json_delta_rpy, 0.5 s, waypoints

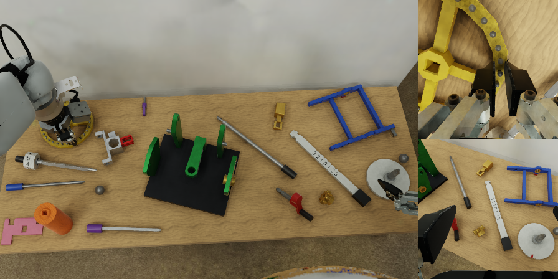R 362 -326 506, 71 29 -65, 39 -92 1, 98. L 583 374 238, 0 -1 -100, -91 -41 1, 13. Camera 129 45 1214, 41 -3 -91, -6 -100 0

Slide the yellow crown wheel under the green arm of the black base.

{"right": {"position": {"x": -0.7, "y": -0.5, "z": 0.5}, "rotation": {"roll": 0.1, "pitch": 0.0, "yaw": 0.0}}, "left": {"position": {"x": -40.5, "y": -7.5, "z": 50.0}, "rotation": {"roll": 0.2, "pitch": -0.1, "yaw": 0.0}, "grip": 0.00}}
